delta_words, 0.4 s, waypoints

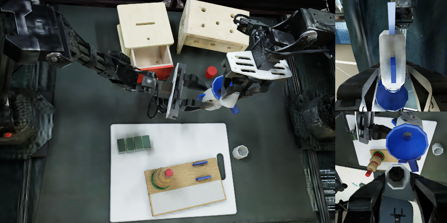R 244 577 251, -22 96 -17, 96 24 11, 35. L 237 697 290, 99 0 -16, 16 0 99, 33. Camera 863, 16 93 33, 99 -17 0

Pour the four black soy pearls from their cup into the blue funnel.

R up 2 tipaway 0 close 11 L right 0 close 12
